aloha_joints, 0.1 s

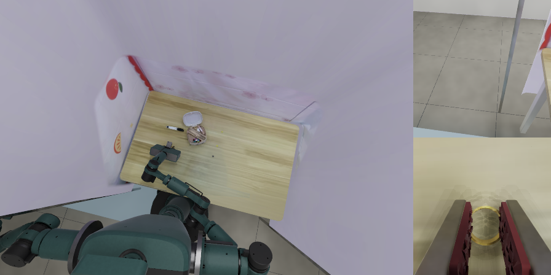R joints 131 -133 36 36 -12 -85 -103, 424 36 25, 42 -8 -90, -20 -98 0, 12. L joints -39 -33 18 -154 123 -59 142, 341 487 351, 92 -1 -38, 0 -100 1, 86. Camera 275 -195 1177, 20 2 -98, 9 -100 0
[-0.681, -0.577, 0.306, -2.692, 2.140, -1.028, 2.473, 1.00, 2.280, -2.329, 0.621, 0.627, -0.204, -1.489, -1.801, 0.14]

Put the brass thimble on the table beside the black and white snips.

[-0.681, -0.577, 0.306, -2.692, 2.140, -1.028, 2.473, 1.00, 2.280, -2.330, 0.620, 0.615, -0.202, -1.480, -1.797, 0.07]
